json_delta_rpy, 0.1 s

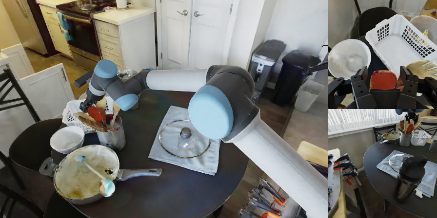R 951 227 233, 56 12 -82, 23 -97 1, 59. Camera 203 549 825, 51 -57 -64, -75 -66 -1

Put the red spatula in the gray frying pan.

{"arm": {"position": {"x": -1.9, "y": -0.5, "z": -2.8}, "grip": 0.69}}
